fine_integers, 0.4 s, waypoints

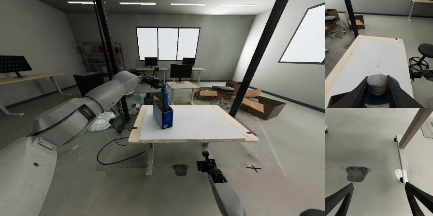R 593 -279 -226, 80 -7 -60, 2 -99 15, 89. L 812 50 340, 16 -92 -37, -99 -17 1, 32. Base. Camera 148 60 517, 88 0 -48, 0 -100 0
59259,-27922,-22626,27003,1293,13398,8917,81168,5049,33980,16301,-13641,11036,3173,0,0,0

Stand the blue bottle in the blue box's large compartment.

59259,-27922,-22626,27003,1293,13398,8903,81076,4915,25804,16218,-13613,11077,1810,-27,0,3
